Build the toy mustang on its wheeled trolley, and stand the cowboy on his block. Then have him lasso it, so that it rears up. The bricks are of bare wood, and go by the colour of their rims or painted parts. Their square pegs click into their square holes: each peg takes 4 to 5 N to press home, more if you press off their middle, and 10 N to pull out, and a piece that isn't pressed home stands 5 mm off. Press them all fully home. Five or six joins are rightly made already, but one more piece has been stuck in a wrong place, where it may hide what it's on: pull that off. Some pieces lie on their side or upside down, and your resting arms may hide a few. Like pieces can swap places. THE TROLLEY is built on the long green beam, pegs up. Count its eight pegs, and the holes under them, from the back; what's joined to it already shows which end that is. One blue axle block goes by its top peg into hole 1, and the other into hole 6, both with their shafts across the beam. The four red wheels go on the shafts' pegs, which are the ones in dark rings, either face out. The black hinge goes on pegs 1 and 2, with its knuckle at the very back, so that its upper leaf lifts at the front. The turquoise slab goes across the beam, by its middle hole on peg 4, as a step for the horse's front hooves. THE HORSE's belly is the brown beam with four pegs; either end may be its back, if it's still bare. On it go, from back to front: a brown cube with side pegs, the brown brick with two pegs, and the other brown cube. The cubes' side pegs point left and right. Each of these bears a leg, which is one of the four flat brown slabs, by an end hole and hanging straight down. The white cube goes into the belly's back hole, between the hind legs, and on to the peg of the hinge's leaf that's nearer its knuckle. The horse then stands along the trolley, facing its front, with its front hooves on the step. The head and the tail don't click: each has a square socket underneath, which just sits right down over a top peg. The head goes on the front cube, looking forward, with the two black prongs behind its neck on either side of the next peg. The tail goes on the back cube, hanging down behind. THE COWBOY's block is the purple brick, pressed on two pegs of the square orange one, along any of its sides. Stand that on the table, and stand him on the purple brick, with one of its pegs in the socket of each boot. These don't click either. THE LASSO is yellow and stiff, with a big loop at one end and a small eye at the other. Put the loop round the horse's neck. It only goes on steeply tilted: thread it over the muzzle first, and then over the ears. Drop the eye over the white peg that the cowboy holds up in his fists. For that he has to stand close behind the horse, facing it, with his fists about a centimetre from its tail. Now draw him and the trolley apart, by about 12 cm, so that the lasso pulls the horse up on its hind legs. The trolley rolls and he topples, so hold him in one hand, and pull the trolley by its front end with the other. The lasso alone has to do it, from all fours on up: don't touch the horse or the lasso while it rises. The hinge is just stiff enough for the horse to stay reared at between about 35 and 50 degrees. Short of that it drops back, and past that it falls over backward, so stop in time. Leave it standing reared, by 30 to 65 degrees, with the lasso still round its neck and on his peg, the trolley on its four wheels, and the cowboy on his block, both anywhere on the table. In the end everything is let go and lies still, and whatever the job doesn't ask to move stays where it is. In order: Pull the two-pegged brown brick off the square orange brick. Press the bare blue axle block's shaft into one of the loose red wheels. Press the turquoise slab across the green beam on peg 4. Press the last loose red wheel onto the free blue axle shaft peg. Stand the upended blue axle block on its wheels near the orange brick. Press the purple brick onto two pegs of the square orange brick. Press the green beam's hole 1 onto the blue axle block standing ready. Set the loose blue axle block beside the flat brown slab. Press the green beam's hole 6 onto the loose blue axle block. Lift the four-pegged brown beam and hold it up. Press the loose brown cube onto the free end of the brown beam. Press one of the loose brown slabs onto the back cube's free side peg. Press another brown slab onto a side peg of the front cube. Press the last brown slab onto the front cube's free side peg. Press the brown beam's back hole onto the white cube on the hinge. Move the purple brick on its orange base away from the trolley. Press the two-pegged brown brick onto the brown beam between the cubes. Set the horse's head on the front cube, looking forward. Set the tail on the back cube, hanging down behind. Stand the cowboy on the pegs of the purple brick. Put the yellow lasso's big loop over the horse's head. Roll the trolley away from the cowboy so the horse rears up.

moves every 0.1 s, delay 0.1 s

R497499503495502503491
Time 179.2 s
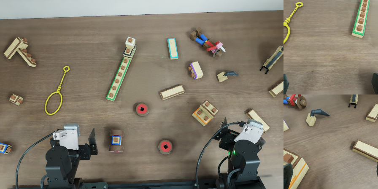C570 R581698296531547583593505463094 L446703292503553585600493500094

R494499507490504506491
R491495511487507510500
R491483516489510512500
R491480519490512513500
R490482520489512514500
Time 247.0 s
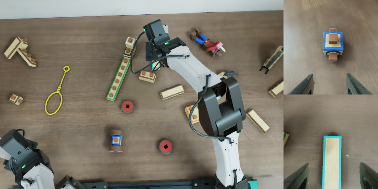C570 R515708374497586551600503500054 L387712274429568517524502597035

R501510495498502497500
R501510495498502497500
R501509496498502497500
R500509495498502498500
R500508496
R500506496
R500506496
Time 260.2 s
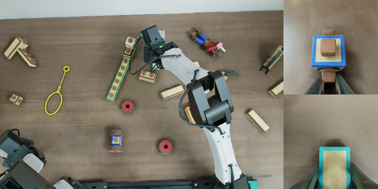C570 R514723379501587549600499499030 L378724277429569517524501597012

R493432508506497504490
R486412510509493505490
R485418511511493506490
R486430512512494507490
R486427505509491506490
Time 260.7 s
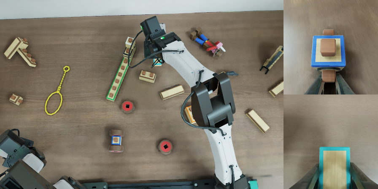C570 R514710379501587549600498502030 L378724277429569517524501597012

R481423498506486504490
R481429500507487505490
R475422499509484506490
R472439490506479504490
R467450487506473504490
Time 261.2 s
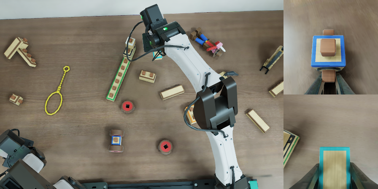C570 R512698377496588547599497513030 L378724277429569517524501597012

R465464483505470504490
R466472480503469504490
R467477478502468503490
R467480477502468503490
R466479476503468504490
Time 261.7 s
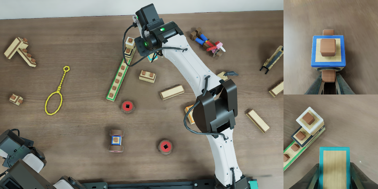C570 R502696372482589542590498543030 L378724277429569517524501597012

R466476476503468504490
R466471477504468505490
R466469477504467506490
R463473480505467506490
R460477485505467507490
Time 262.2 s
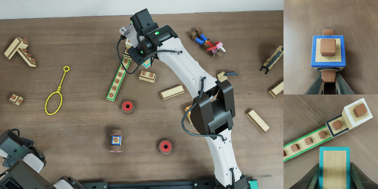C570 R494698364470590530570499571030 L378724278429569517524501597012

R459491493505471507490
R460511499503474505490
R464524501501478504490
R472517499500483504490
R479509497501487504490
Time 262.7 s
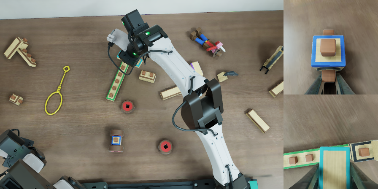C570 R482705364461590521546499589031 L378724278430569517524501597012

R481500499503490506490
R482499500503492506490
R484504498501493505490
R486510495499494503490
R487510494499494503490
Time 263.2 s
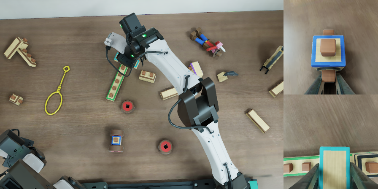C570 R480708365458588521541497591031 L378724278430569517524500597013

R487507494499494504490
R488506494499494504490
R489508493498494503490
R489510493498495503490
R490508493498495503490
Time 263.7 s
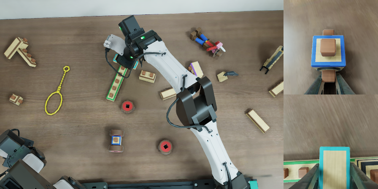C570 R478711366457588521539497592031 L378724278430569517524500597013

R490503492498495503490
R490500492498495503490
R490500493498496503490
R490499493498496503490
R490498493499496503490
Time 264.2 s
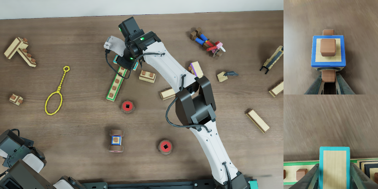C570 R478713366457588520539497592031 L378724278430569517524500597013

R490496493499496503490
R490496493499496503490
R491496494499496504490
R491496494499496504490
R491496494499496503490
R491495494499496503490
R491495494499496503490
R491495494499496503490
R491495494499496504490
R491495494499496504490
R491495494499496503490
R492496494499496503490
R491495494499496503490
R491495494499496503490
R491495494499496503490
R491495494499496503490
R491495494499496503490
R492495495499497503490
R493495498500498503490
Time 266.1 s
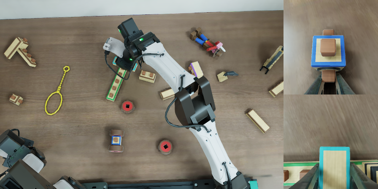C570 R477714365456588519537499593031 L378724278430569517524500597013

R496495500
R498496501
R498496501
R498496502
R498495502
R498495502
R498495502
R498495502
R498495502
R498495502
R498495502
R498495502
R498495502
R499495502
R499496502
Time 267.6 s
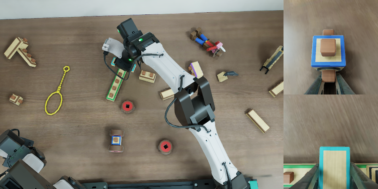C570 R476713364455587517536500593031 L378724278430569517524500597013

R499497502
R499497502
R500498501
hold
hold
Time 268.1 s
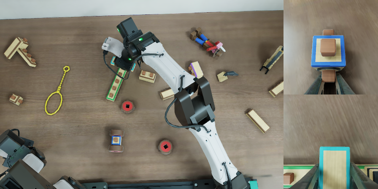C570 R476712364454587518536500593031 L378724278430569517524500597013

R498505500500499501490
R497509500
R497510499
R500515497
R501518496
R502518495497499498490
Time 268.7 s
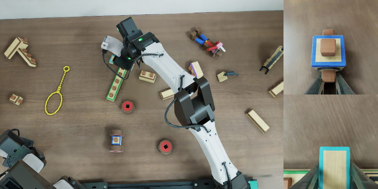C570 R474712366452585520535498594031 L378724278430569517524500597013

R503520493496499497490
R504521494497500497490
R504520494497500498490
R504519494497500498490
R504517494497500498490
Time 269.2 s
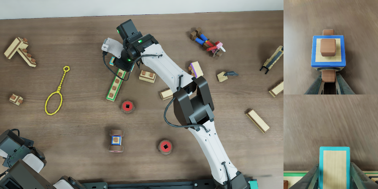C570 R474715365452586519535499594031 L378724278430569517524500597013

R503514495498500498490
R503514495497500498490
R503513495497500498490
R503512495498500498490
R503511495
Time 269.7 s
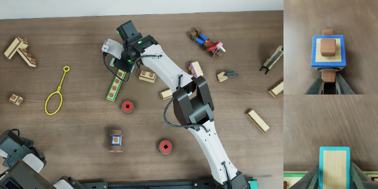C570 R474716365452586519535499594031 L378724278430569517524500597013

R503511495
R503510495498500498490
R503511495498500498490
R503510495498500498490
R503510495498500498490
R503511495498500498490
R503510495498500498490
R503510495498500498490
R503510495498500498490
R503510495498500498490
R503510495498500498490
R503510495498500498490
R504510495498500498490
R504510495498500498490
R503510493496500498490
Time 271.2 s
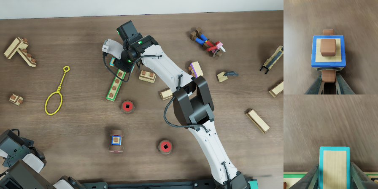C570 R474716365452586519535499594031 L378724278430569517524500597013

R503511491495499499490
R501510489494498500490
R499509487493498501490
R504511492495500498490
R509513496498502494490
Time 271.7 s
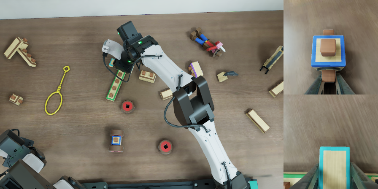C570 R474716364450585517534501594031 L378724278430569517524500597013

R511513498499503493490
R513514499499503492490
R509513495497502494490
R506511492495500497490
R504510491495499498490
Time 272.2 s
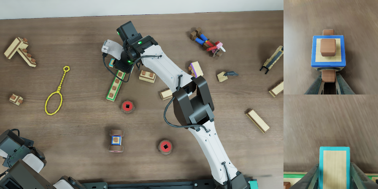C570 R474716364451585517534500594031 L378724278430569517524500597013

R503510489494499499490
R506511492495500497490
R509513495496502495490
R511513496497502494490
R513514497498503493490
R515515498498504491490
R512514496497503493490
R509513494496502495490
R508512493495501496490
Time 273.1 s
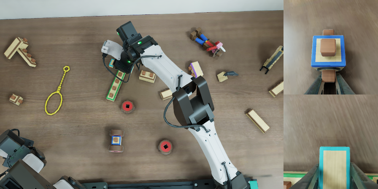C570 R474716364451586517533500594031 L378724278430569517524500597013

R509512493495501496490
R509512494496502496490
R509513495496502496490
R509513494496502496490
R509513494496502495490
R509513494495502495490
R509513494496502496490
R509512495496502496490
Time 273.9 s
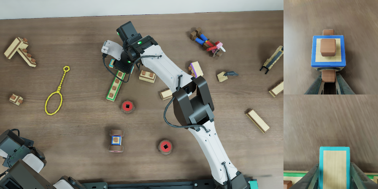C570 R474717364451586516533501594031 L378724278430569517524500597013

R509513494496502496490
R509513494496502495490
R518525499497504491490
R527536505498506487490
R527537504497506487490
R530538503497506486490
R532540502496506486490
R536537508499507485490
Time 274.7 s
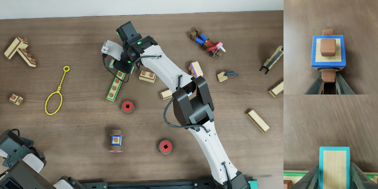C570 R474717364452586517533500594031 L378724278430569517524500597013

R539535514501508485490
R532532510500507487490
R526530505498505490490
R521528502497504491490
R518527500497503493490
R515525499497503494490
R513525498496502494490
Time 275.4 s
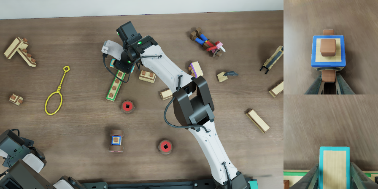C570 R474717364453586518534499594031 L378724278430569517524500597013

R511524496495502495490
R508522495495501496490
R507521495495501496490
R507521495495501497490
R508521496495501497490
R508521496495501497490
R508521496495501497490
R508521496495501497490
R508521496495501497490
R508521496495501497490
R507521496495501497490
R506520495496501497490
R508521496496502496490
R509521497497502495490
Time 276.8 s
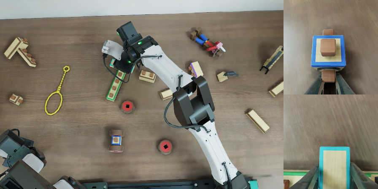C570 R474717364452586518534499594031 L378724278430569517524500597013

R513522500498503493490
R516524501499504491490
R510522496496502494490
R505520491494500498490
R503519489493499499490
R501518487491498500490
R507521492494501496490
R512522498497503492490
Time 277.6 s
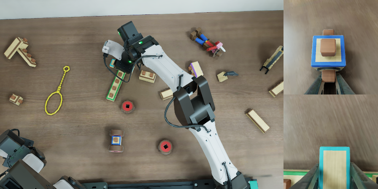C570 R474716364451585516533501594031 L378724278430569517524500597013

R515523500499504490490
R518524502500505488490
R513523497497503492490
R509521493495502494490
R507521492494501496490
